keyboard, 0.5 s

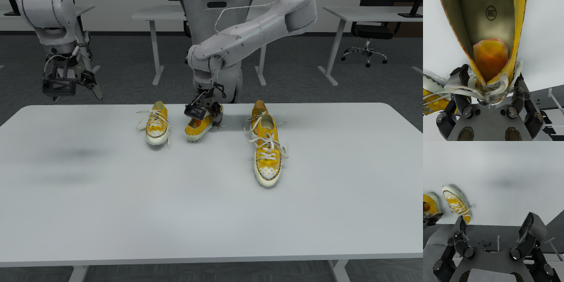R -388 362 669, 0 100 1, -100 0 -6, 119. L -18 539 842, 1 100 0, -87 1 49, 90. Camera 559, 0 60 80, 100 -1 0

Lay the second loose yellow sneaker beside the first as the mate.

L> a1 f1 z27
